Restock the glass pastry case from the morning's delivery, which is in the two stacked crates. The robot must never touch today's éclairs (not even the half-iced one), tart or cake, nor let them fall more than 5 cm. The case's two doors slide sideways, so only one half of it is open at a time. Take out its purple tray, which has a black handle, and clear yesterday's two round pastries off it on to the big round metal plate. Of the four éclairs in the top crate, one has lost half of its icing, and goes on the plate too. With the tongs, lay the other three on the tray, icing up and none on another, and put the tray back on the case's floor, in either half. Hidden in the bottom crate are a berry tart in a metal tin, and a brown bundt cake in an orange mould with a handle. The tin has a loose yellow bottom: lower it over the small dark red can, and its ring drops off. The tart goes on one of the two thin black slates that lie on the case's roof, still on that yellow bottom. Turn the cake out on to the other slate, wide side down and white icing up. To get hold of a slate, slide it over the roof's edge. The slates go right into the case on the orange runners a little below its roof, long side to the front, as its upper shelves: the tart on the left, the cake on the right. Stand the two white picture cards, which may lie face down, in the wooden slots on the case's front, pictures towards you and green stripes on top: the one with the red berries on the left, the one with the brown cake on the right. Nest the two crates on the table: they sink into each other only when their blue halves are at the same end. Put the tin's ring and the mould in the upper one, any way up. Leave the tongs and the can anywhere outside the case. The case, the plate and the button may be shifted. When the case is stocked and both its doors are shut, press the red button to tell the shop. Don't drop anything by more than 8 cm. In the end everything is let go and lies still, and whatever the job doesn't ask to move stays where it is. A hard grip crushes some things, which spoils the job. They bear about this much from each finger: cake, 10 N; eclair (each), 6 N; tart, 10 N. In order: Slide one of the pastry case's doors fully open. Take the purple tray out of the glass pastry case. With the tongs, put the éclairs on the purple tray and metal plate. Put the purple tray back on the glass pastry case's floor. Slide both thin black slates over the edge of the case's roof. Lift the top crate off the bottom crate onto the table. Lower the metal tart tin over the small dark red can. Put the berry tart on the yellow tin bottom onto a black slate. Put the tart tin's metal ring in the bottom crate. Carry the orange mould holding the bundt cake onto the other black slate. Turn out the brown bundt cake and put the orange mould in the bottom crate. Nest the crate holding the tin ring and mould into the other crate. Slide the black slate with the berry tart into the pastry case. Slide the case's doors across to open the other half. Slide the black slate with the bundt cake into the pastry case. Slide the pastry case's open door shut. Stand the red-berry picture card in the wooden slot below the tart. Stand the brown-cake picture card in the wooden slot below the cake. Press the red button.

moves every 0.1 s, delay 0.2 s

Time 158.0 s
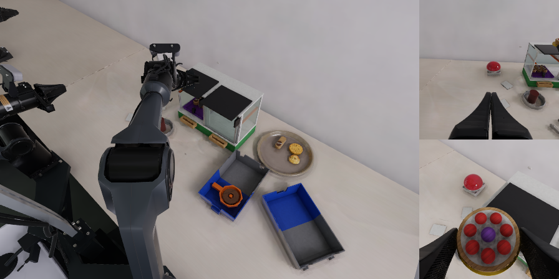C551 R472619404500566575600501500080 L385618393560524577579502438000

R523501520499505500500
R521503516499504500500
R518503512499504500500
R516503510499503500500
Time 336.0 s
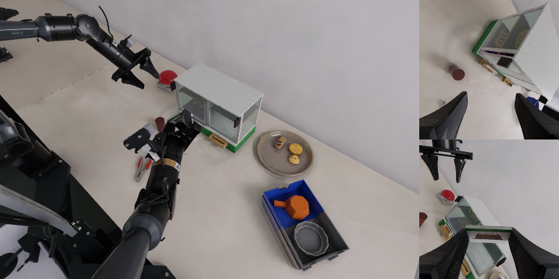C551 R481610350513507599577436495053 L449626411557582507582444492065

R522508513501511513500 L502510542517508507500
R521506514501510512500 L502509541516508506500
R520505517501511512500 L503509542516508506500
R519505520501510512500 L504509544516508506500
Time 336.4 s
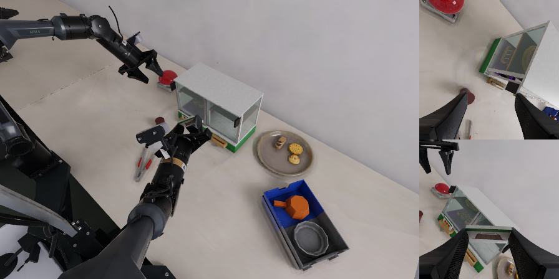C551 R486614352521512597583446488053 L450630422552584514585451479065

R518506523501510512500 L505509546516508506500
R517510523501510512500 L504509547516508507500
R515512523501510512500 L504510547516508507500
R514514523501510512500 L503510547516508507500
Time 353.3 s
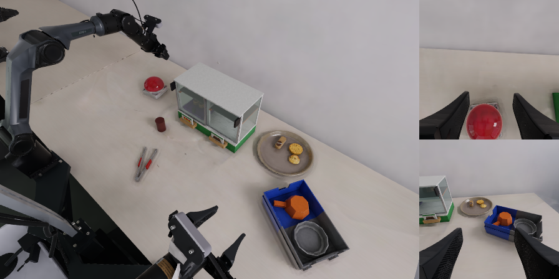C551 R507622290570526566568502427069 L446633467536581545578501437069

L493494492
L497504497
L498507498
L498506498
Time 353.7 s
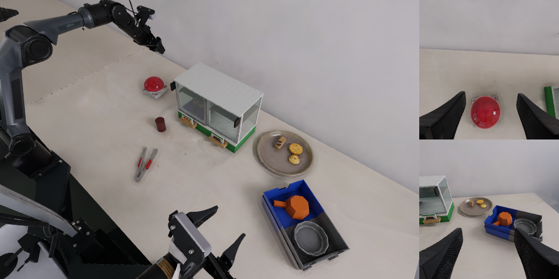C551 R507622290570526566568502427069 L445628465536581546578501437070

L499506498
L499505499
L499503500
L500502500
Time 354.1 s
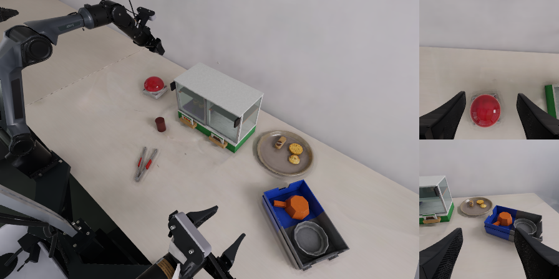C551 R507622290570526566568502427069 L444629465536582545578501437070

L500502500
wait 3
L496516499496500503495
L492531498493499505495
L491533498493499505490
L490534497493499506490
L491530497493499505490
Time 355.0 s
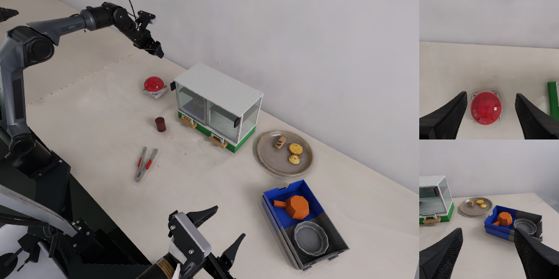C551 R507622290570526566568502427069 L442637464531586540578501438060

L492525498494499505490
L492523498494499504490
L493519498495499503490
L494516498496500503490
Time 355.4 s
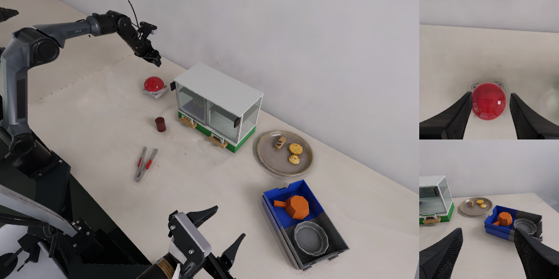C551 R507622290570526566568502427069 L439645463526590535579500439046

L495513498497500503490
L497509498498500502490
L497508498498500501490
L497509498498500501490
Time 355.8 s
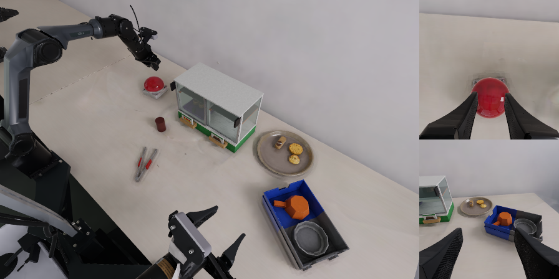C551 R507622290570526566568502427069 L438649462524592532579500439031

L496510498498500502490
L496510499498500502490
L498508499498500501490
L498505499499500501491
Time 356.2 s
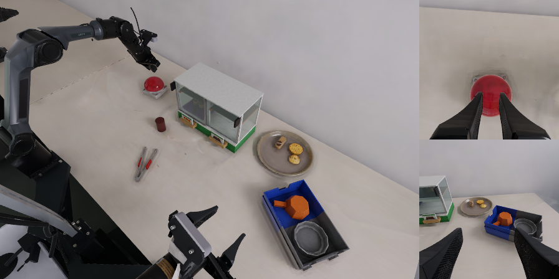C551 R507622290570526566568502427069 L437651462523593530579500439016

L499503499499500501493
L499502500500500501495
L500501500500500500495
hold
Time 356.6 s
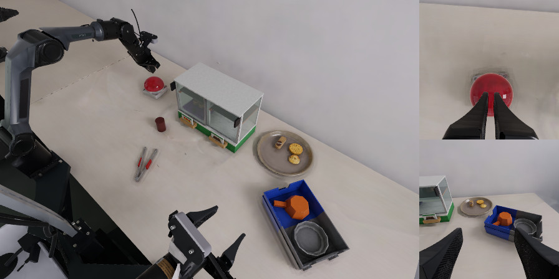C551 R507622290570526566568502427069 L436652462522593530579500439002

hold
hold
L500507499
L500513499
L501516499
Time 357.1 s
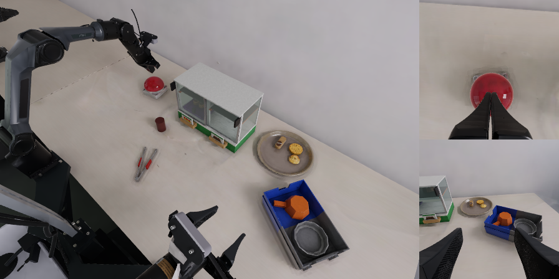C551 R507622290570526566568502427069 L436652461522593529579500439000

L502516501
L503514502
L503512502
L502510502
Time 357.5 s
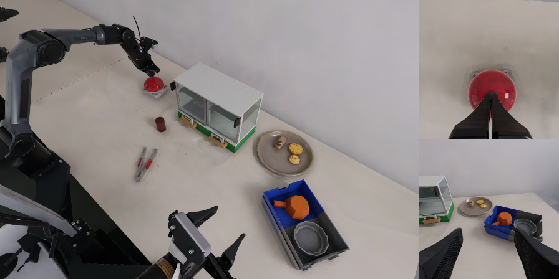C551 R507622290570526566568502427069 L435658461521593529580501439000

L502509502
L501509502
L501511501
L500514500
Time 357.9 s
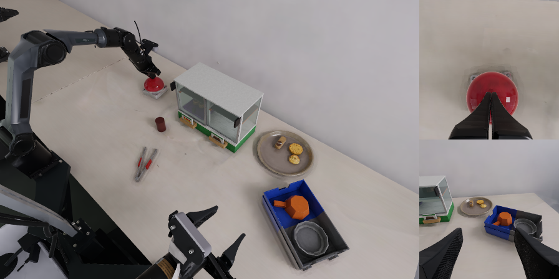C551 R507622290570526566568502427069 L436660462523592531580501440000

L499515499
L499515498
L498515496497500502500
L497515496497500502500
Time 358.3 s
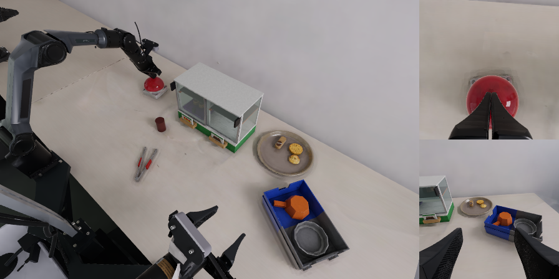C551 R507622290570526566568502427069 L437660463524592532580501440000

L497514496497500502500
L497514496497500502500
L497514495497500502500
L497514496497500502500
L497513496497500502500
L497511496497500502500
L497508495
